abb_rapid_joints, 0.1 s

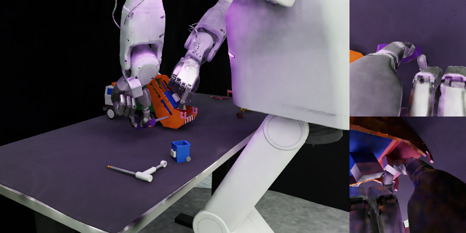R joints 111 -18 -49 99 -128 -15 6, 356 4 78, 21 1 -98, -3 -100 -1, 7, tips -35 -87 194, -32 -100 192, -18 -75 99, 1 -78 91, 19 -87 80. L joints 124 -12 -81 100 -36 -15 -11, 407 178 45, -28 0 -96, 96 6 -28, 12, tips -39 85 193, -39 105 193, -17 75 101, 3 76 93, 21 82 84. Camera -227 922 338, 54 -80 -26, -83 -56 0
T_ROB_R: MoveAbsJ [111.1,-18.3,-49.2,99.2,-128.4,-14.9,6.4], vmax, fine, tool0;
T_ROB_R: g_MoveTo 6.9;
T_ROB_R: Set_thumb [-34.6,-87.3,193.6];
T_ROB_R: Set_index [-32.0,-100.1,192.4];
T_ROB_R: Set_middle [-17.5,-74.8,99.2];
T_ROB_R: Set_ring [1.1,-78.5,90.6];
T_ROB_R: Set_little [19.3,-86.8,80.1];
T_ROB_L: MoveAbsJ [123.5,-11.7,-81.3,99.5,-35.9,-14.6,-10.8], vmax, fine, tool0;
T_ROB_L: g_MoveTo 12.0;
T_ROB_L: Set_thumb [-39.4,85.3,193.0];
T_ROB_L: Set_index [-38.8,104.9,193.3];
T_ROB_L: Set_middle [-16.6,74.7,100.7];
T_ROB_L: Set_ring [2.8,75.6,92.7];
T_ROB_L: Set_little [20.6,82.5,84.1];

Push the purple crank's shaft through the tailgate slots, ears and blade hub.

T_ROB_R: g_MoveTo 0.0;
T_ROB_R: Set_thumb [-34.6,-87.1,193.6];
T_ROB_R: Set_index [-31.9,-99.7,192.2];
T_ROB_L: MoveAbsJ [123.5,-12.1,-81.1,100.0,-36.1,-15.7,-10.7], vmax, fine, tool0;
T_ROB_L: g_MoveTo 0.0;
